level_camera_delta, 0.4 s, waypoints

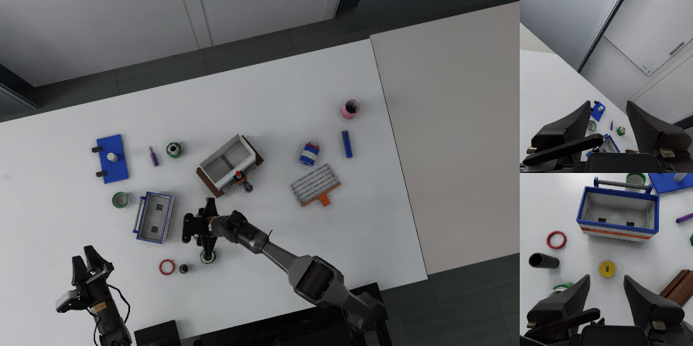R -186 1441 54, -50 87 2, 5 0 100, 57. L -444 1221 -22, -44 14 89, 68 -60 43, 60. Camera 1499, 0 99 15, 100 0 0

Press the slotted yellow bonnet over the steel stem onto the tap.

R478545501499501501501 L499501502499500499501
